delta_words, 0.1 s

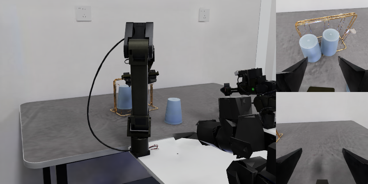R 467 327 1366, -37 24 90, 93 4 37, 94. L -3 281 1272, -20 67 71, 95 -2 30, 74. Camera 449, 0 24 97, 100 0 0

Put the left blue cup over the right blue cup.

L left 15 up 1 away 2 tipnear 1 ccw 3 close 1
